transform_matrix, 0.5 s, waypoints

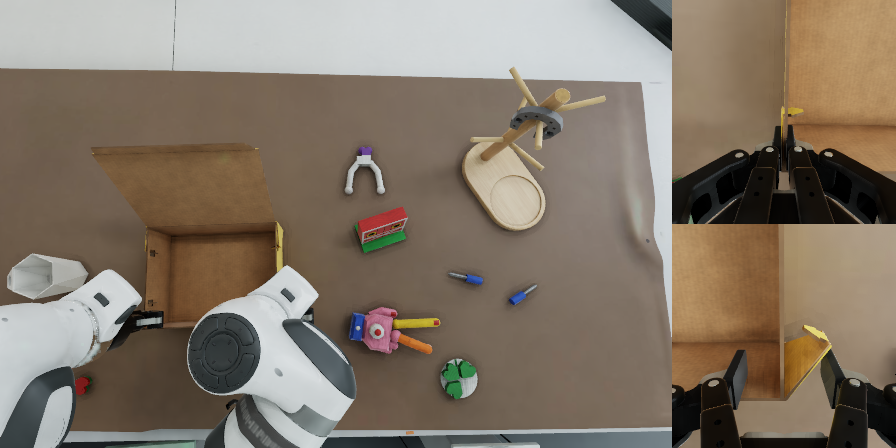R 394 93 84, 0 0 -100, 5 -100 0, 57. L 385 337 83, -1 0 -100, 7 -100 0, 6. Camera 462 0 751, 15 -2 -99, 1 -100 2
right matrix: 0.999 0.047 0.003 0.394 0.047 -0.999 0.002 0.093 0.003 -0.002 -1.000 0.084; gripper: 0.057
left matrix: 0.998 0.067 -0.008 0.385 0.067 -0.998 -0.001 0.337 -0.008 0.000 -1.000 0.083; gripper: 0.006

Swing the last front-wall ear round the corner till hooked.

right matrix: 0.999 0.046 -0.001 0.394 0.046 -0.999 0.000 0.092 -0.001 0.000 -1.000 0.083; gripper: 0.000
left gripper: 0.000
